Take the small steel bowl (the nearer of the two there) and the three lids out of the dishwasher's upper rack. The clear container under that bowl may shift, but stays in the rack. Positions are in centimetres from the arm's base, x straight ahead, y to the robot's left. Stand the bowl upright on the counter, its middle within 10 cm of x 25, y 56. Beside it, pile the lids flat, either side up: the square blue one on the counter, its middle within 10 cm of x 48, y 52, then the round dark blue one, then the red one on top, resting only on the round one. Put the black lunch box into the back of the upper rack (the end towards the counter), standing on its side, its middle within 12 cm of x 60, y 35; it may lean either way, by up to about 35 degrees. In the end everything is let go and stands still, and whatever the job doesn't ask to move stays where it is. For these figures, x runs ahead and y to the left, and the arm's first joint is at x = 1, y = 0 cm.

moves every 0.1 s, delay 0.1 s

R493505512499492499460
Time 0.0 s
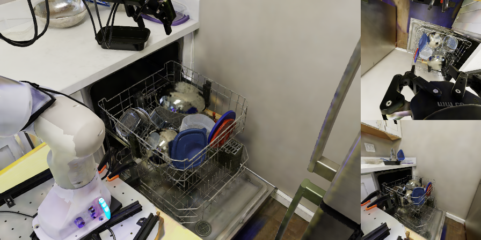C543 R481609458520597513414511550088e406546347

R486510524499484498460
R487510524499485497460
R485514530499481497462
R485515534498478496471
R489512528498482497480
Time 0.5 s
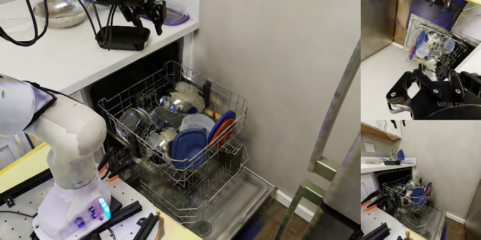C543 R476612465520597516407513536051e408545348

R487514531498480497490
R486514534498478496500
R490511528498482496500
R488512531498480496500
R486513535498478495500
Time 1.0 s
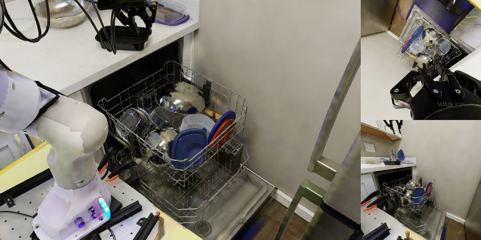C543 R469618475519596519402517513036e413542352

R490509530498482496500
R488510533498480496500
R487510537498477496500
R491507532498481496500
R489509536498480496500
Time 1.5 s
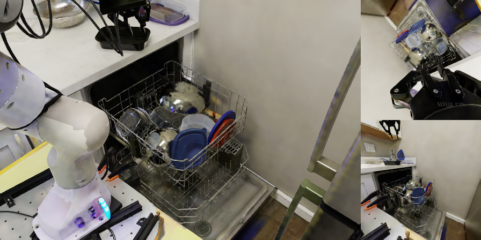C543 R463622485517596522403520488036e418540358

R487511539498478495500
R490508533498482496500
R488510536498480496500
R487510540498477496500
R490507534499481496500
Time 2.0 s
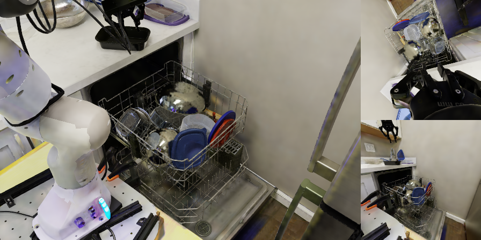C543 R457627495516596524409524466036e422538366

R488510538499480496500
R486511541498478496500
R489508535499482496500
R487510538498480496500
R486511541498477495500
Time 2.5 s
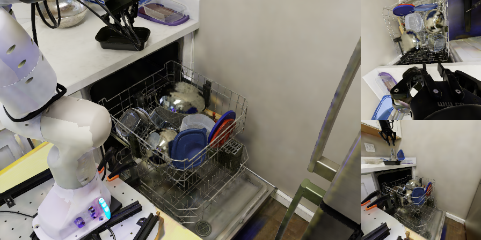C543 R451631505513596526421526445036e425537375

R489508535499481496500
R487510539499480496500
R485512542499478496500
R489509536499482496500
R486511539499480496500
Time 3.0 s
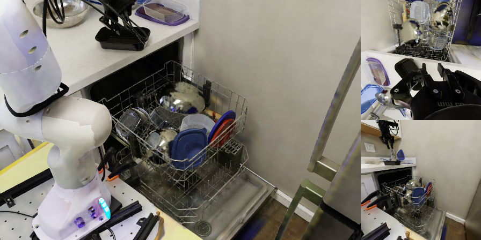C543 R445636516510596527438528427036e428537385

R485512542499477496500
R488509536499481497500
R486511540499480497500
R484512543499478496500
R486510537500482497500
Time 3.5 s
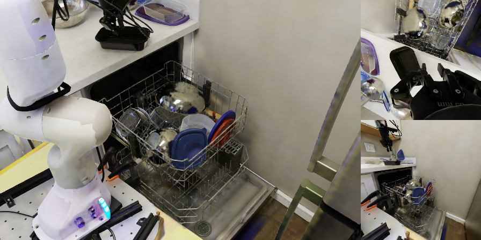C543 R440640526507596527458528414036e429539396

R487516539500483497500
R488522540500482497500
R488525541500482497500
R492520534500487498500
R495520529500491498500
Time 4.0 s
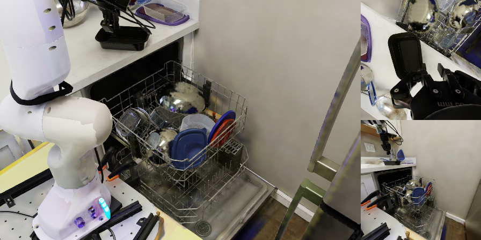C543 R434648536504596528478528407036e431542407

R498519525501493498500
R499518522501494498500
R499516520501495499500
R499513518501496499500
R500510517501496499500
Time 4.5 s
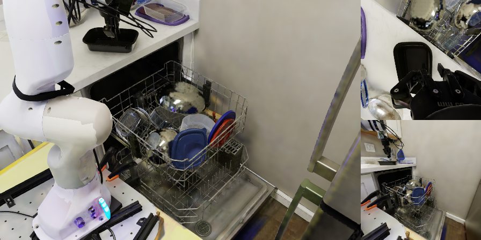C543 R433656541504596527484527405036e432546415

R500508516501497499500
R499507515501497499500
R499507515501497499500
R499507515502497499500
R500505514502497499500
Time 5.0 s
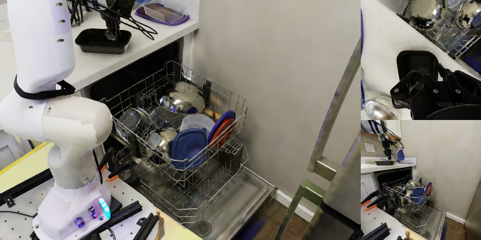C543 R433660543503596527486527405036e433548418

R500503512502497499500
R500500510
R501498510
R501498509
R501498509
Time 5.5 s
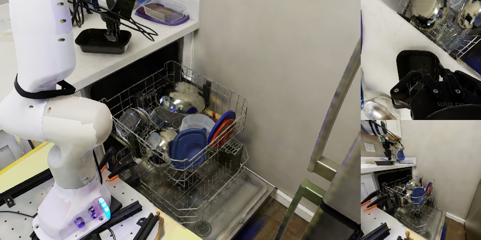C543 R433661544503596527487528405036e433549420

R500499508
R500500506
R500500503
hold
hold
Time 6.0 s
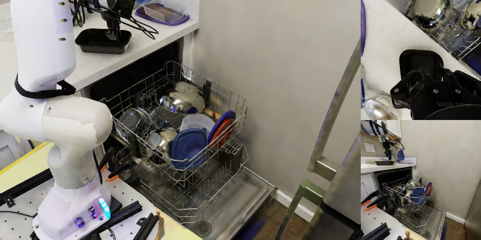C543 R433661546504596528488529405036e433549421

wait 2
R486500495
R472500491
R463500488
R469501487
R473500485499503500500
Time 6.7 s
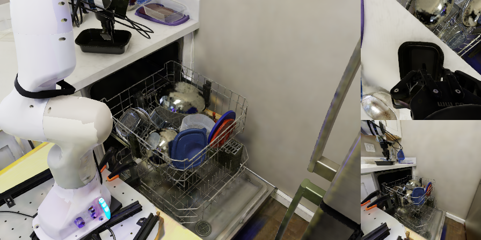C543 R425661546503596529491529405036e432549421

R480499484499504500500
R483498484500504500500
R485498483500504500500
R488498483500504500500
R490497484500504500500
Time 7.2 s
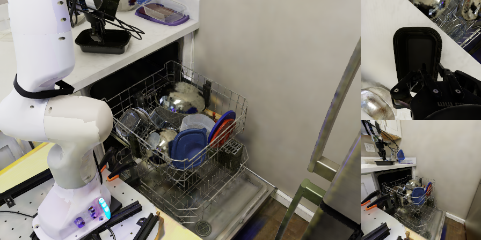C543 R417662545503596528490528405036e429549421

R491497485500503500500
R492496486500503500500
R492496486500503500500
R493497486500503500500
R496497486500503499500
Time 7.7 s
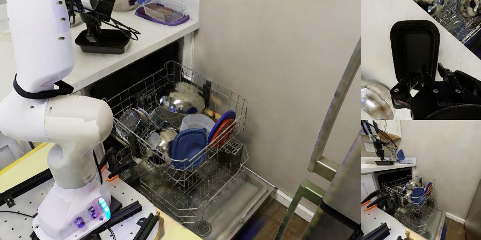C543 R413662544502596528490528405036e428549420

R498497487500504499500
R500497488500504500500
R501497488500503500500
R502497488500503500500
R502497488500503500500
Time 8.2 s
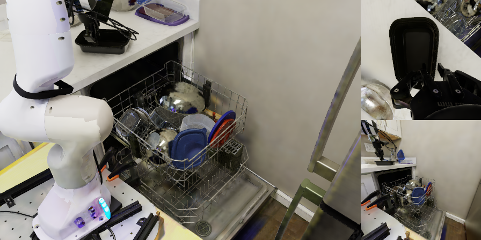C543 R411662543503596528490528405036e428549420

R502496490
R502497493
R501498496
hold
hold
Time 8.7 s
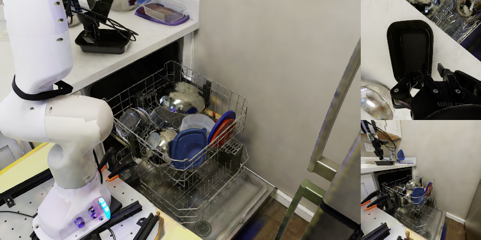C543 R412661540504596528487528405036e428547418

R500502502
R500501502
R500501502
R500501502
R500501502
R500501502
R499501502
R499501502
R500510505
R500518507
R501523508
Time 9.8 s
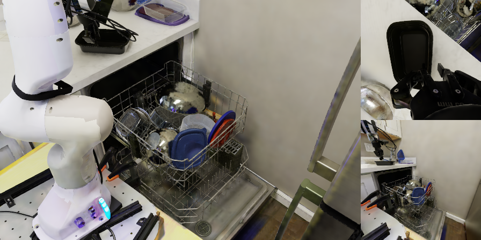C543 R412661540504596528488529405036e428547418

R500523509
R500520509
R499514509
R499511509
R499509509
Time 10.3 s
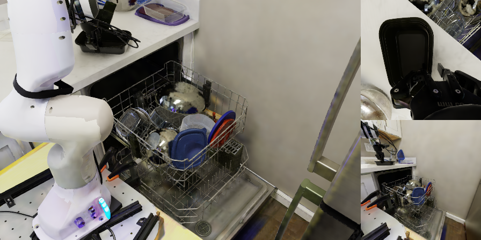C543 R413669541504596528488528405036e428550422

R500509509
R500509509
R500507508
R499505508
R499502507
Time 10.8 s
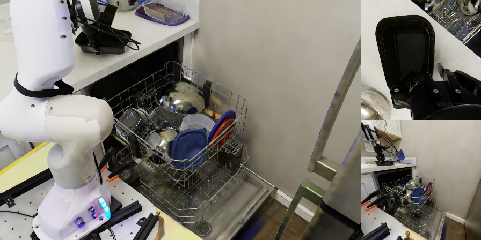C543 R413672542504596528488528405036e428551424

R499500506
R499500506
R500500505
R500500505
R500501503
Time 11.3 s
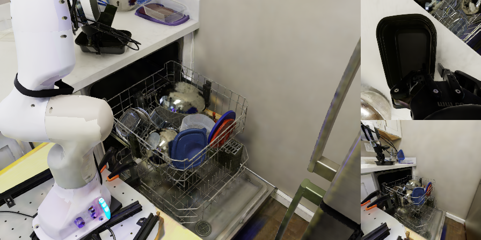C543 R412672543504596529488529405036e428552425

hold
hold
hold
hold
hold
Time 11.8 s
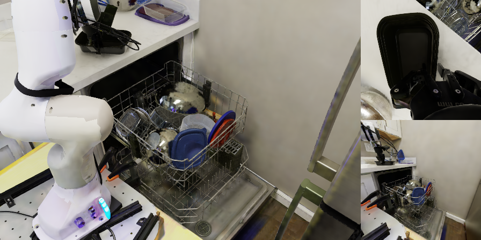C543 R412673544503596529487529405036e428553426

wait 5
R501499499499499500464
R500499499499499500464
R500499499500499500468
R500499499500499500478
R500499499500499500487
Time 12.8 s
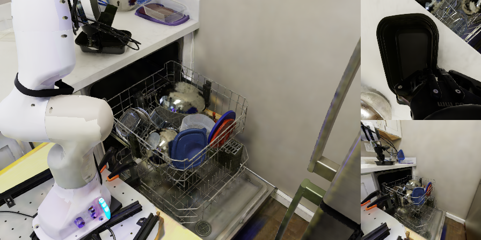C543 R412673544504596528487528405009e428553426

hold
hold
hold
hold
hold
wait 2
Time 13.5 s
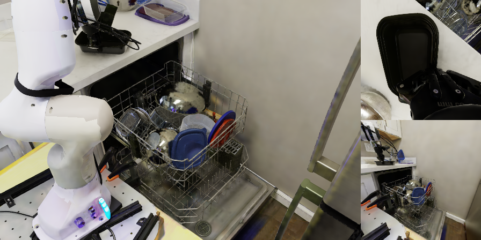C543 R412673544504596528488528405003e428552425

R501476498499506501497
R503452497497512502497
R508447494495520504497
R512450492494525506497
R516469489493527508497
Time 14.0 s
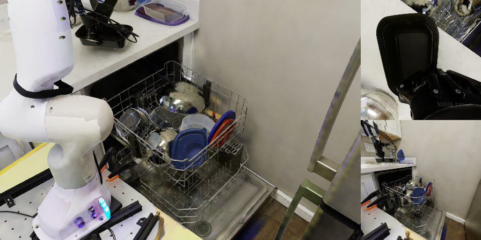C543 R414662543505597524478525406003e428550422

R519486488493528509497
R521497489492529510497
R521500490492529510497
R521499491492529510497
R520498492492529510497
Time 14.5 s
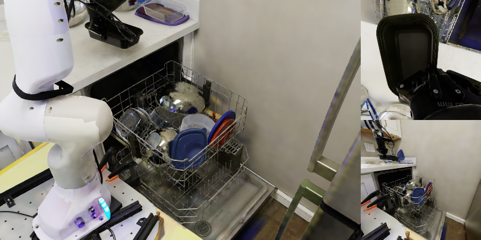C543 R422656537502599513448512416003e430547418

R520497492492529509497
R520496492492529509497
R520496492492530509497
R520496492492530510497
R520497492492530510497
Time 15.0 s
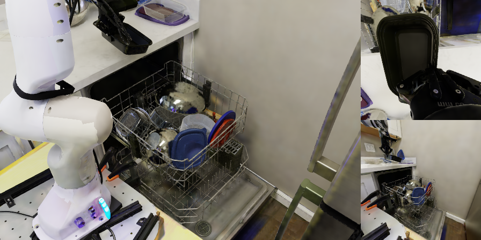C543 R430654532494600504422497437003e432547418

R520497492492529510497
R519499493493529511497
R518500494493529511497
R517503494494529512497
R517504495495529513497
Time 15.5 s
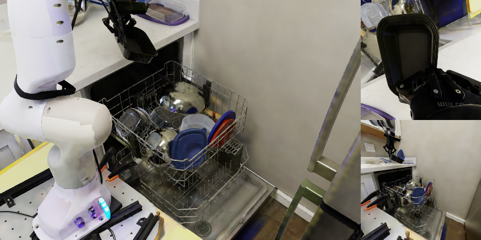C543 R438654528481598499408482467003e436547417

R515507495497528514497
R515511494498528515497
R513514493499528516497
R513516494500528516497
R513517496502528516497
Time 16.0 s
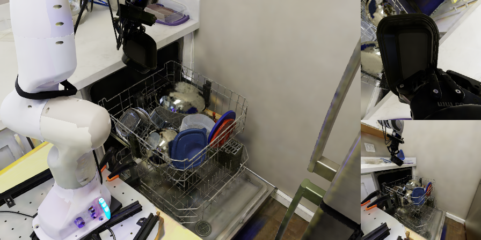C543 R443655526462592505407462496003e439547416

R513517496503527515497
R514517495504527515497
R514517494504526515497
R515517493504525515497
R515517492504525515497
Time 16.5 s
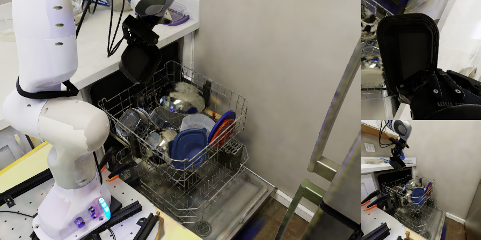C543 R447661525447582522421443522003e443547415

R514520494505524516497
R513524496507523516497
R509534501509520516497
R506544506511518517497
R502552512513514516497
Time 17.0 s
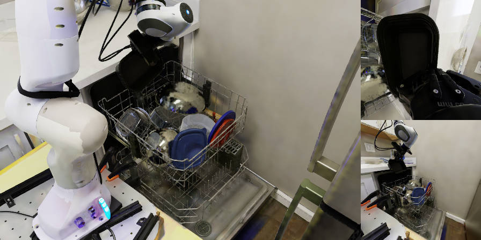C543 R449666525438564545444424533003e447549416

R500554514513510514497
R499550514512507512497
R500542515510505510497
R502533516509504509497
R503527515508503507497
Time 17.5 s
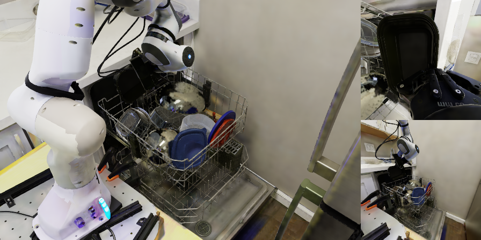C543 R447682528434545560460411524003e455557425

R503523513506503506497
R503521511504503505497
R503519509503503504497
R503518508503503504497
R503518507503503504497
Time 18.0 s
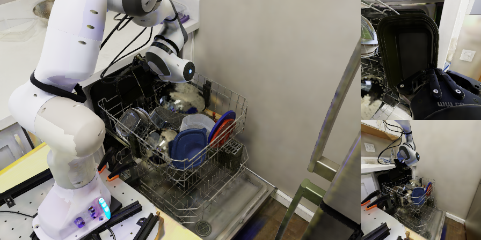C543 R446687531432536564466407516003e460564430

R503518506503503504497
R504517504502503504497
R504515503501502503497
R505512502500502502497
R505510502
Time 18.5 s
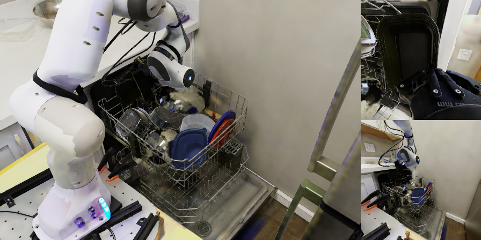C543 R445689532432532566468406513003e463568431

R504509502
R504510501498502502497
R503509501
R503508501
R502504501
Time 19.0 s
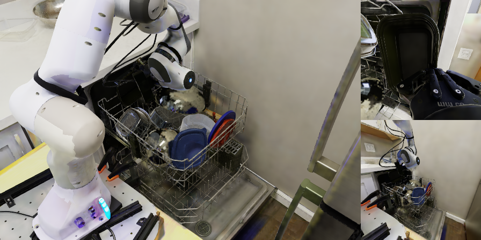C543 R446691533432531566469406513003e464569432

hold
hold
R500498500
hold
hold
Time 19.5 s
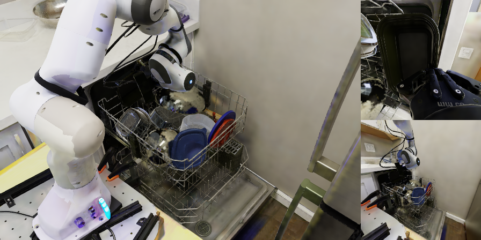C543 R447692533432531567470406514003e464570433

hold
hold
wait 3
R490509506502500499497
R481518513504500500497
R473528520506499500497
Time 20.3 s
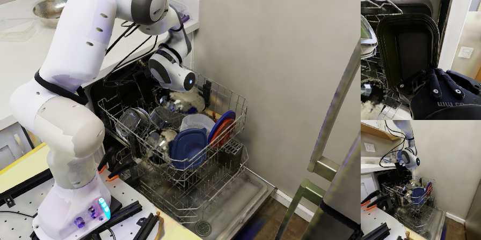C543 R446692534432531567471405514003e464571433

R477530518506499499497
R478538520505499497497
R479541522505499495497
R479542523504499494497
R479543522502499492497
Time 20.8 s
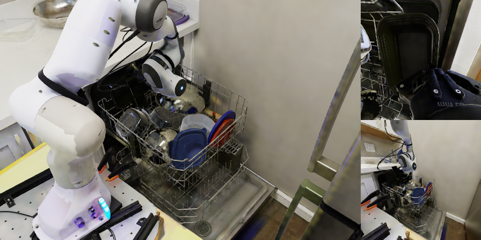C543 R437700539431527567472405510003e464578439

R482541519501499490497
R485537516500499489497
R489531513500499490497
R492526511498499489497
R494522510496499489497
